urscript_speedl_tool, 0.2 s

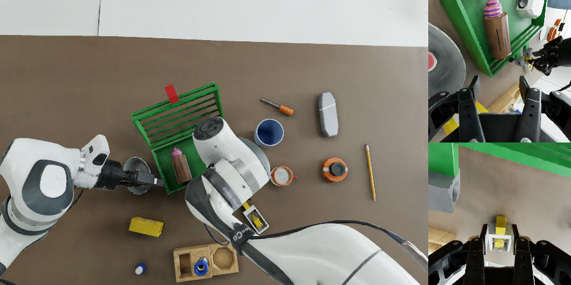R 104 837 -44, 30 83 -47, 80 6 60, 33. L -148 779 5, 72 67 -16, 68 -73 4, 59. Camera 875, 2 99 15, 100 -2 0

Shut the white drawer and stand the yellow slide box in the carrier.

speedl(in_tool([-0.001, 0.001, 0.001, 0.00, 0.00, 0.00]), a=5) # right
rq_move(160) # right
speedl(in_tool([-0.047, -0.050, -0.039, -0.12, -0.05, -0.71]), a=5) # left
rq_move(80) # left
